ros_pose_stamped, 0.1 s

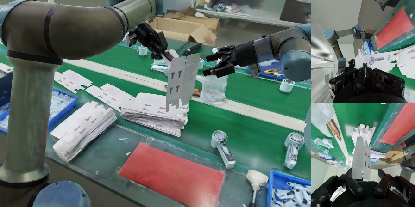R 580 161 332, -11 87 -48, -98 -17 -7, 88. L 570 294 337, -33 -88 -33, 18 29 -94, 2. Camera -116 9 729, 69 34 -64, 45 -89 0
right_pose: {position: {x: 0.5800, y: 0.1611, z: 0.3319}, orientation: {x: -0.669, y: 0.540, z: 0.369, w: 0.353}}
right_gripper: {position: 0.0876}
left_pose: {position: {x: 0.5699, y: 0.2943, z: 0.3366}, orientation: {x: -0.172, y: -0.799, z: 0.570, w: 0.085}}
left_gripper: {position: 0.0017}

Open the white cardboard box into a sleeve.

right_pose: {position: {x: 0.5929, y: 0.1823, z: 0.3185}, orientation: {x: -0.652, y: 0.554, z: 0.371, w: 0.360}}
left_pose: {position: {x: 0.5703, y: 0.2944, z: 0.3361}, orientation: {x: -0.171, y: -0.798, z: 0.571, w: 0.086}}
left_gripper: {position: 0.0000}
